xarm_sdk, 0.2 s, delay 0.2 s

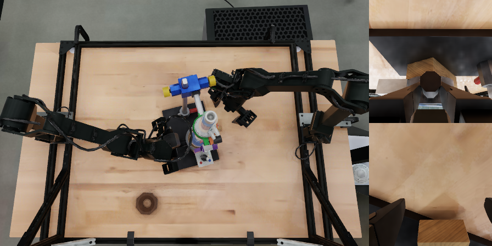R 73 -146 43, -17 17 -97, -70 -71 0, 77. L -42 16 71, 18 -69 -70, 97 25 0, 22. Camera -160 -3 949, 21 1 -98, 0 -100 -1
right.set_servo_cartesian([73.0, -145.8, 42.8, -179.9, 14.3, -44.5])
right.set_gripper_position(815)
left.set_servo_cartesian([-41.6, 16.2, 71.1, -179.9, 45.4, 104.7])
left.set_gripper_position(234)

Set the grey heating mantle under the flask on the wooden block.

right.set_servo_cartesian([67.6, -161.3, 48.0, -178.9, 14.2, -45.0])
right.set_gripper_position(231)
left.set_servo_cartesian([-41.7, 16.1, 72.6, -179.8, 45.5, 104.8])
left.set_gripper_position(461)
